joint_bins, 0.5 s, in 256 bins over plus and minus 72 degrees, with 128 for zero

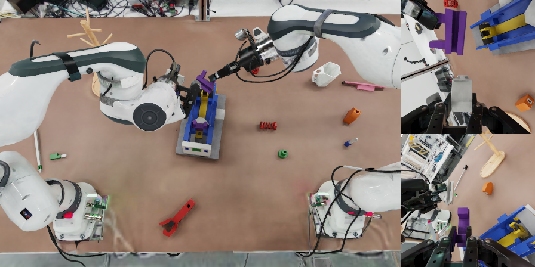R joints 13 2 25 -127 77 129 -61, 389 -27 313, -17 84 -52, 63 -31 -71, 17. L joints -46 -13 -11 -139 63 141 11, 384 118 326, 74 -7 -67, -60 39 -70, 32. Camera -86 22 1039, 34 0 -94, -1 -100 0

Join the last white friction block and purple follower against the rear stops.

129 128 127 128 128 128 128 0 128 133 126 132 131 126 127 0
